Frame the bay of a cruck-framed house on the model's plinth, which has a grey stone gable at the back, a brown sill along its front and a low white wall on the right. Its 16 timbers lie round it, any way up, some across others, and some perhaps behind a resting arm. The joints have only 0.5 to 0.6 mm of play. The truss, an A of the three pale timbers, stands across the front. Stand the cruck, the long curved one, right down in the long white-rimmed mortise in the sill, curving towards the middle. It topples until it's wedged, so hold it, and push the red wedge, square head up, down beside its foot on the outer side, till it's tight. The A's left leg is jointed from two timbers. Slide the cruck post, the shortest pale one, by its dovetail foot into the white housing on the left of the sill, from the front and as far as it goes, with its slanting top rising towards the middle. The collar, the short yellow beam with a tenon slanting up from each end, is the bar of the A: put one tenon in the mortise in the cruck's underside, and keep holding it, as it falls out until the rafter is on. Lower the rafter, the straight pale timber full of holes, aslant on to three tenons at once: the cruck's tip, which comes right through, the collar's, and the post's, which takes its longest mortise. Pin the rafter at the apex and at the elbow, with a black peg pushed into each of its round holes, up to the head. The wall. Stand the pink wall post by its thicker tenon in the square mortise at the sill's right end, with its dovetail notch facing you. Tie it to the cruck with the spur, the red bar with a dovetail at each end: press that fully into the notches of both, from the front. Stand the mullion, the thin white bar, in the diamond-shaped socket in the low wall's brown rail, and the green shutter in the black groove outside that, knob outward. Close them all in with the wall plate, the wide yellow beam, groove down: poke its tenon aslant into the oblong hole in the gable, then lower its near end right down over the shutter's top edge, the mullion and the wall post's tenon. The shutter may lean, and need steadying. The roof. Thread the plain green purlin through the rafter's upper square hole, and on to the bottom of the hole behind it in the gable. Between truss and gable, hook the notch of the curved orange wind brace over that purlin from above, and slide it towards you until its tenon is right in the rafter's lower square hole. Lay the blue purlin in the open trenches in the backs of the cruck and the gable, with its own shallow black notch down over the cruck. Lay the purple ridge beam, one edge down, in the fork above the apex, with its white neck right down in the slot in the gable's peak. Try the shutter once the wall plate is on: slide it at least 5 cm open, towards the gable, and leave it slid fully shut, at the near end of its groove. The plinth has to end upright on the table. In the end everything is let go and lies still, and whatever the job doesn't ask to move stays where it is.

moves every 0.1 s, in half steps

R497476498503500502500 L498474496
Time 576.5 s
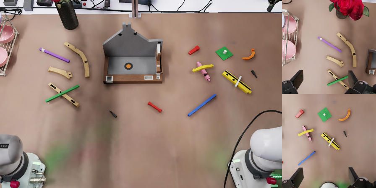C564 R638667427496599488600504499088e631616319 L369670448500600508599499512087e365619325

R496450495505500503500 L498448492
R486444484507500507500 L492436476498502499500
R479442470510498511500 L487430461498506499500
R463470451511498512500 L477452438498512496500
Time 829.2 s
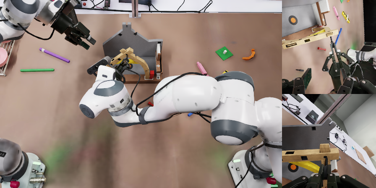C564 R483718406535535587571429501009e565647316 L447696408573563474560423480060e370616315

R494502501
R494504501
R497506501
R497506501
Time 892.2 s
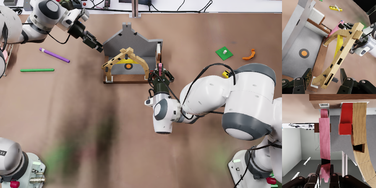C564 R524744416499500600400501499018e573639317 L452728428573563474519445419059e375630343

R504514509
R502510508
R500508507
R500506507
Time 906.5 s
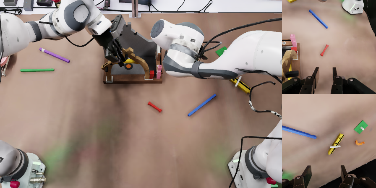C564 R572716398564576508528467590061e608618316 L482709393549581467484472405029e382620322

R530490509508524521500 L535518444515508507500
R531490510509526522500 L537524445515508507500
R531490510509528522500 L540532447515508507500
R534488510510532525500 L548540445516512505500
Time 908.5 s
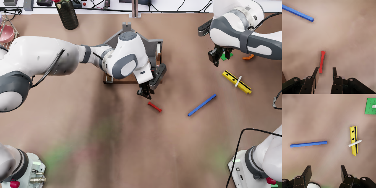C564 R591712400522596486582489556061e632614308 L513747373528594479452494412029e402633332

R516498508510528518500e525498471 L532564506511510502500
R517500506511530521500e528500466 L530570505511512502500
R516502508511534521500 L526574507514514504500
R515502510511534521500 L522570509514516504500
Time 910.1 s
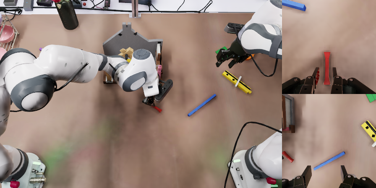C564 R596721400478597495597523509061e645615295 L519769374521597485441501419029e413645337

R505494508506514506500
R504488509507512504500
R505486510505510503500
R505486510505510503500
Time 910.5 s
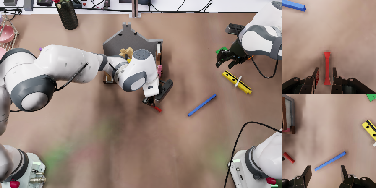C564 R596722400476597496597524508061e646615295 L519768374521597485441501419029e414645337

R505486510505510503500
R506488509503508502500
R504492505503506502500
R502498501
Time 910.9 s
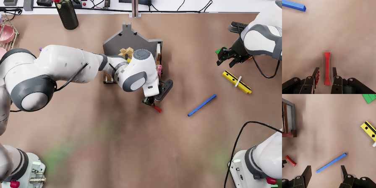C564 R596720401475597499597525504061e647616293 L519769374521597485441501419029e414645337

hold
hold
hold
hold
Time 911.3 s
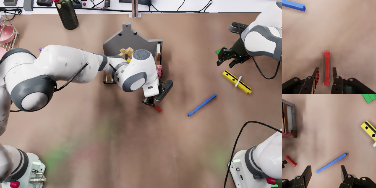C564 R596720401475597500597525504061e647616293 L519769374521597485441501419029e414645337

hold
L500514500500500500513
L501530498500500500513
L504542498500500500513
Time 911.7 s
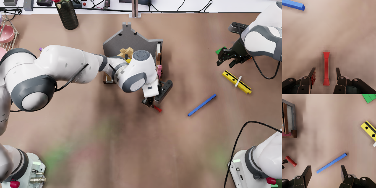C564 R596720401475597500597525504061e647616293 L519770373521597485441501419042e414645337

L504548498
L506542499
L507534500
L509526501
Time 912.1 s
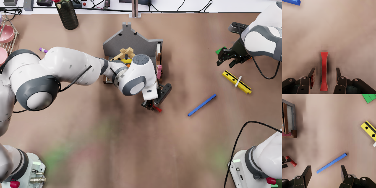C564 R596720401475597500597525504061e647616293 L518776373522596485441500419042e415648339

L508516503
L510514504
L508516505
L510516506
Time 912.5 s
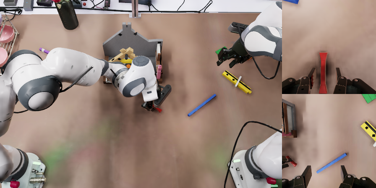C564 R596720401475597500597525504061e647616293 L518778372522596485441500419042e416649339

L510516506
L510514506
L510514506
L512510507
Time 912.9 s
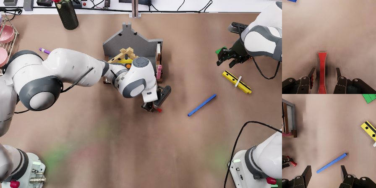C564 R596720401475597500597525504061e647616293 L518780372522596485441500419042e416650339

L512508507
L511506509
L511504509
L511504509
L511504509
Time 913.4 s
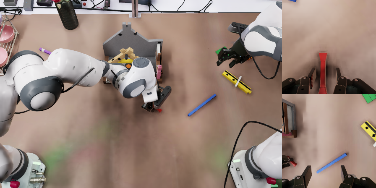C564 R596720401475597500597525504061e647616293 L519780372522597485441501419042e417651339

L508504505
L505502503
hold
hold
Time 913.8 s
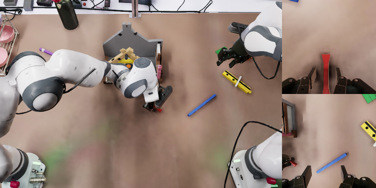C564 R596720401475597500597525504061e647616293 L520781373522597486441502419042e418652340

L496498500
L495498497
L495498497
L495498497
L497496498
L497496498
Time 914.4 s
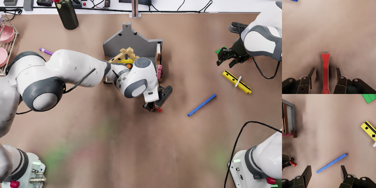C564 R596720401475597500597525504061e647616293 L520781373521597486441501419042e418652340

L498496499
L498496499
L498496499500500500460
L498496499500500500460
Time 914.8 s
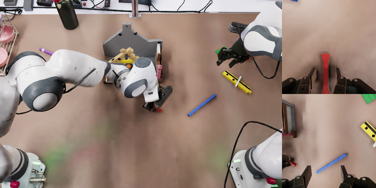C564 R596720401475597500597525504061e647616293 L520781373521597485441501419033e418652340

L498496499500500500460
L498496499500500500474
L498496499500500500489
L498496499500500500490
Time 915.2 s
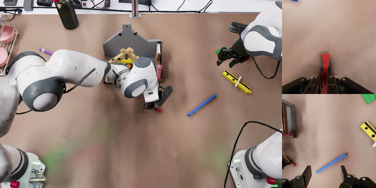C564 R596720401475597500597525504061e647616293 L520781373521597485441501419010e418652340

L498496499500500500490
hold
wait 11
L498486499
L498470499
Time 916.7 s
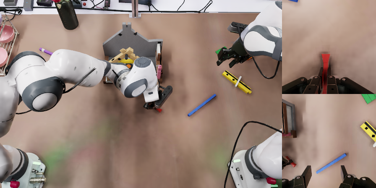C564 R596720401475597500597525504061e647616293 L520780373521597486441501419010e417651339

L498454499
L497444501
L494442499504508509490
L489442498505518518490
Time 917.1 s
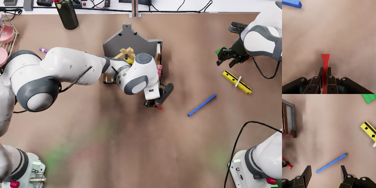C564 R596720401475597500597525504061e647616293 L519773373519597486439500421010e416648338

L486440496509526527490
L490434496511532531490
L492432497515534533490
L490434496515536533490
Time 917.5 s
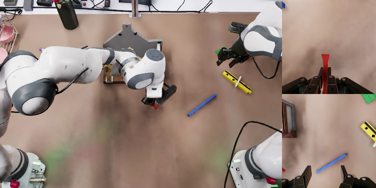C564 R596720401475597500597525504061e647616293 L514763371500599489428492431010e416645334

L486438496514538535490
L482440496514538535490
L481444497514540535490
L481446497512542534490
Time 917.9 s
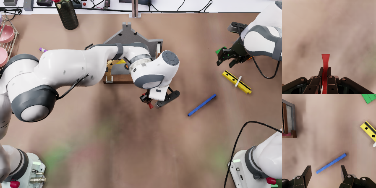C564 R596720401475597500597525504061e647616293 L508754369479598499420482443010e418644329

L482452496509544534490
L482454496509546534490
L483462497508546536490
L487468499508546536490
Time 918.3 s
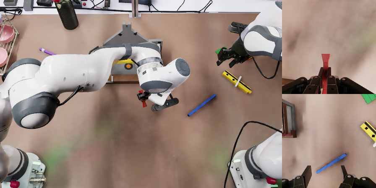C564 R596720401475597500597525504061e647616293 L501745369461592511415469458010e421644325

L490476501508544536490
L496486502507544538490
L501496506505544536490
L507504507504544538490
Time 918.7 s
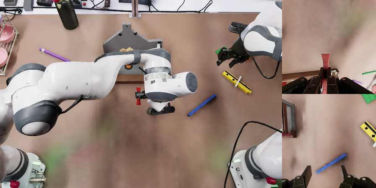C564 R596720401475597500597525504061e647616293 L497740369448582526415455471010e424645320

L514514511504544538490
L516518515505544541490
L522524518505544541490
L526526519505542541490
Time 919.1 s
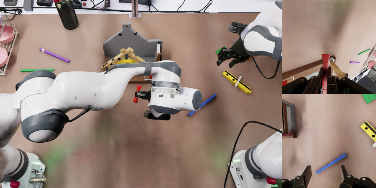C564 R596720401475597500597525504061e647616293 L495739372440568542421441484010e429650317

L531530522505542541490
L533534526504542543490
L537538531504542543490
L541540533506540544490
